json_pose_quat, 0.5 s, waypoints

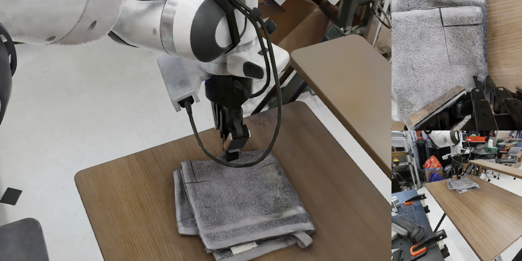R 651 325 27, -2 -21 -98, 10 97 -21, 10. Camera 394 -243 734, 22 65 -72, 95 -33 0
{"arm": {"position": [0.651, 0.325, 0.027], "rotation": [0.005, -0.049, -0.993, 0.107], "gripper": 0.010}}

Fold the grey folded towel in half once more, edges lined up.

{"arm": {"position": [0.649, 0.321, 0.045], "rotation": [0.006, -0.053, -0.993, 0.107], "gripper": 0.000}}
